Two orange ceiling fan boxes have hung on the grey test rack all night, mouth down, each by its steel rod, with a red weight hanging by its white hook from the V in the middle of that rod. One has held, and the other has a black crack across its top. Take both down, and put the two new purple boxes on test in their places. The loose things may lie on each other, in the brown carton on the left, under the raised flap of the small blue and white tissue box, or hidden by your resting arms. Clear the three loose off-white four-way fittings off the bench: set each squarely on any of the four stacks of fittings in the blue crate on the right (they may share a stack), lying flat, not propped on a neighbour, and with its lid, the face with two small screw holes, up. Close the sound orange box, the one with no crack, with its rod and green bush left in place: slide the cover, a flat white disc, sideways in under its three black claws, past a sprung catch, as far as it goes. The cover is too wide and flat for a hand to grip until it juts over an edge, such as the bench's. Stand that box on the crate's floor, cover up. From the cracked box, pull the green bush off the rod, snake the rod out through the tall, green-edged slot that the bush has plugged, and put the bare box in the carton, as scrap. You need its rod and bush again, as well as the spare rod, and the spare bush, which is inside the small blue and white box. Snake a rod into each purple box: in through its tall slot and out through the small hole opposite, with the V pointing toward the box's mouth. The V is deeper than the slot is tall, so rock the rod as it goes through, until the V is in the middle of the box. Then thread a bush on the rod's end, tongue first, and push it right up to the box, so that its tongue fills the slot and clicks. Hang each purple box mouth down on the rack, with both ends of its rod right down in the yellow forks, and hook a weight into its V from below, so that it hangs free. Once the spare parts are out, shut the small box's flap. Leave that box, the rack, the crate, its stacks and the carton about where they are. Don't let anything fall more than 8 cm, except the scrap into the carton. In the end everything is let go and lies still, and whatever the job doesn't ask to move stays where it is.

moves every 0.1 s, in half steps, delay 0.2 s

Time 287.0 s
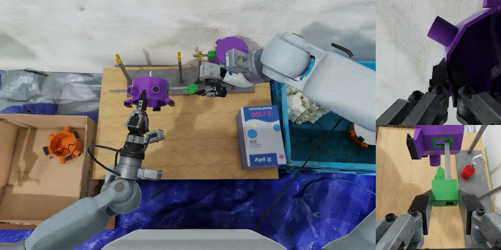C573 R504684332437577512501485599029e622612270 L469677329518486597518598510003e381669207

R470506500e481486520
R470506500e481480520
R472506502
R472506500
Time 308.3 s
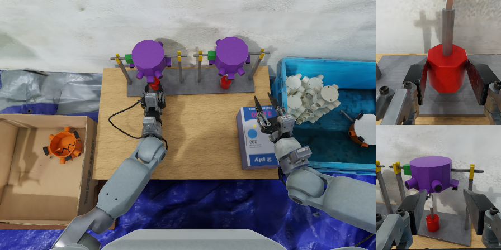C573 R558697334472512595596499528045e640629228 L467741368499523597600499502042e423699220

L498476500
L498474498
L498474496
L498476496e482494501
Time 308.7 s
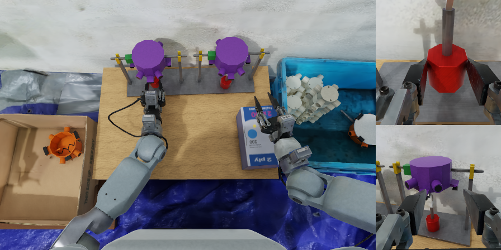C573 R558698334472512595596499528045e640629228 L468737368499522597600499502042e422698220

L498474498e484494503
L502480500
L504484500500502502490
L498496498
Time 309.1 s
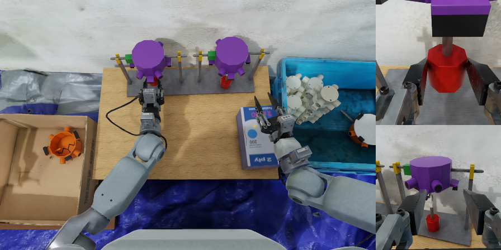C573 R558698334472512595596499528045e640629228 L467732368499522597600499502042e419698220

hold
L500502506
L499502512
L498502522
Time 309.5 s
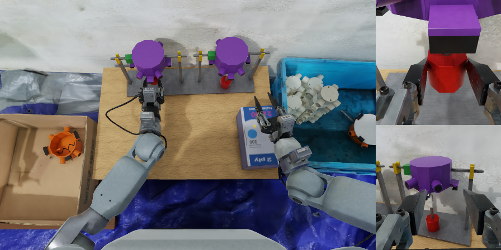C573 R558698334472512595596499528045e640629228 L467730368499522597600499501042e419697220

L500506528
L498506524
L497506518
L499508510
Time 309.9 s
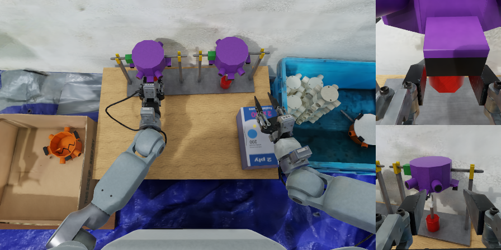C573 R558698334472512595596499528045e640629228 L467729373499522598600500501042e420697223

L500506504
L500506500
L500506500
L500506500
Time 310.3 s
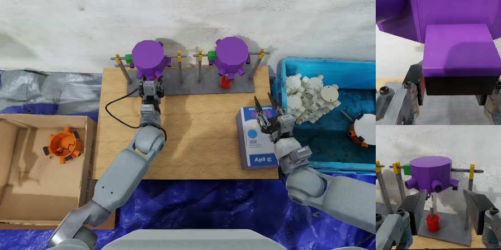C573 R558698334472512595596499528045e640629228 L467730374499522598600500501042e420698225

L500506500
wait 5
L500506500
L500512500
L500516500
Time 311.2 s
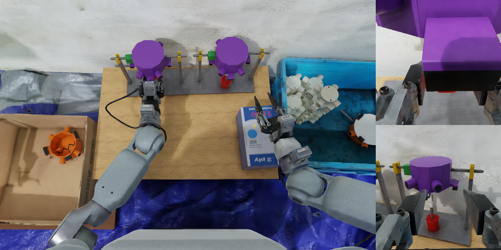C573 R558698334472512595596499528045e640629228 L467730374499523597600500501042e421698225

L502516500
L502516498
L502516498
L502510500
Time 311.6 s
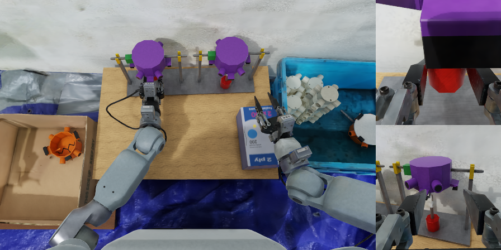C573 R558698334472512595596499528045e640629228 L467734374499523597600500501042e421698225

L504504500
L502500500502500500524
L502500498502500500524
L502502498500500500522
